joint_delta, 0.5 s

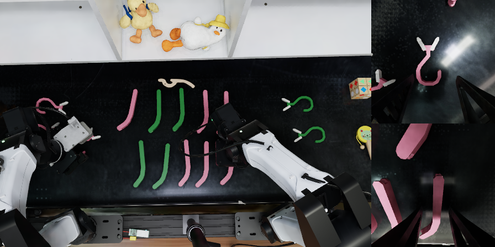R joints 29 86 38 -43 0 29, 183 -150 17, -2 0 -100, -2 -100 0, 41. L joints 22 78 36 -43 18 69, 212 277 36, 19 -26 -95, -74 -67 3, 68. Camera 67 -9 891, 24 -2 -97, -2 -100 1

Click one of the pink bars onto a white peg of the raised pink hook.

R500500500500500500499 L635458461488682637499
